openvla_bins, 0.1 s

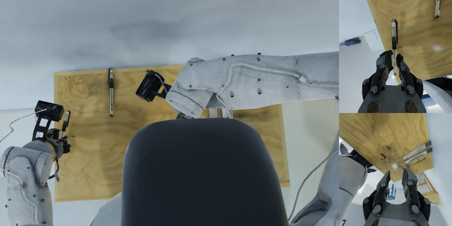R 49 -12 1061, -1 15 99, 48 -87 14, 33. L -311 75 1203, 7 -19 98, 98 20 -3, 9. Camera 1259, 0 -15 -99

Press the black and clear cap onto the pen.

128 128 128 128 128 128 71 128 130 136 128 128 128 0
